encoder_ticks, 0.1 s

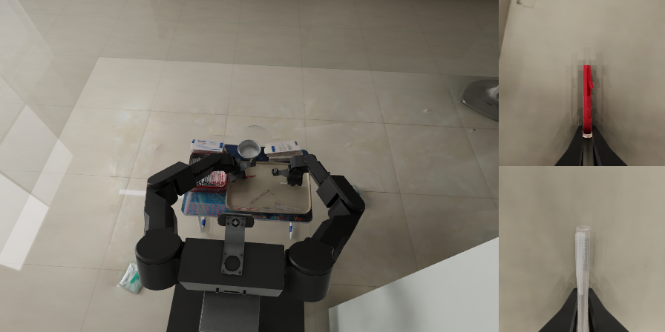R joints -56 30 66 -58 -42 61 68, 495 -222 14, 0 -1 -100, 100 -5 0, 8. L joints 58 -18 -78 59 53 -33 -48, 513 17 12, 10 -41 -90, -97 -24 0, 7. Camera -180 -43 1248, 52 2 -85, 7 -100 1
1411,2386,2800,1386,1566,2736,2820,8,2704,1849,1165,2718,2649,1671,1503,7

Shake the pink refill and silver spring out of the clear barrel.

1415,2379,2802,1383,1574,2732,2817,5,2704,1849,1165,2718,2649,1671,1503,2
